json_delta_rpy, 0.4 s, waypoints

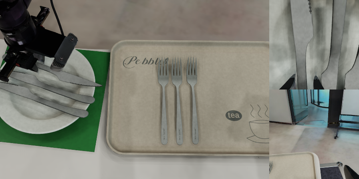R 247 -319 228, 99 -8 -8, -9 -100 -4, 88. L 444 182 56, -4 -6 -100, -94 35 2, 21. Camera 73 -23 678, 45 0 -89, 1 -100 0

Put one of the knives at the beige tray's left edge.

{"right": {"position": {"x": 0.0, "y": 0.0, "z": 0.3}}, "left": {"position": {"x": 3.0, "y": -1.0, "z": -9.0}, "rotation": {"roll": -0.1, "pitch": -0.9, "yaw": -0.3}, "grip": 0.26}}
